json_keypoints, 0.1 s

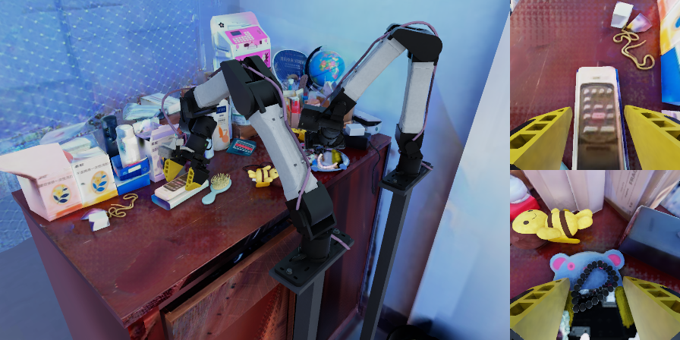R 277 -191 22, 49 -51 -71, -71 -71 2, 71. L 406 300 41, -8 67 -74, 99 11 -1, 68. Camera -322 770 564, 60 -63 -50, -73 -69 0
{"right": {"points": [218.1, -130.2, 107.4, 308.8, -158.6, 21.1, 244.2, -223.2, 22.8]}, "left": {"points": [415.2, 220.3, 130.2, 449.5, 305.2, 41.0, 361.8, 295.3, 41.5]}}

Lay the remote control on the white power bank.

{"right": {"points": [219.4, -129.5, 111.9, 310.6, -158.4, 26.3, 245.1, -222.6, 27.3]}, "left": {"points": [415.3, 220.1, 133.6, 449.6, 304.5, 44.1, 362.4, 294.6, 44.3]}}
